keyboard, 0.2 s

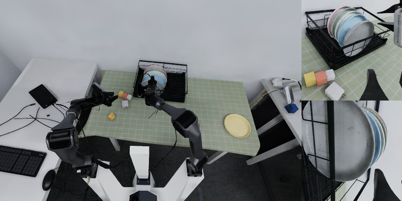R 32 838 685, 10 49 87, 2 -87 49, 30. L -204 807 556, 73 38 56, 66 -20 -72, 34. Camera 1073, 2 84 54, 100 -2 0

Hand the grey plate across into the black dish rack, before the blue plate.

R> a1 f1
